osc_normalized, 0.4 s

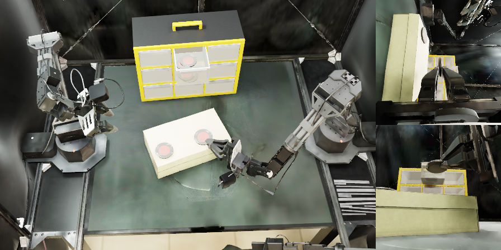R -82 1 168, 55 84 -7, 1 7 100, 11. L -58 303 268, 15 -69 -71, 97 23 -1, 61. Camera -747 101 1264, 56 -3 -83, -4 -100 0

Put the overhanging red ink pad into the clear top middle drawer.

[0.301, 0.064, 0.460, -0.260, 0.119, 0.122, 1.00, 0.000, 0.000, 0.000, 0.000, 0.000, 0.000, -1.00]
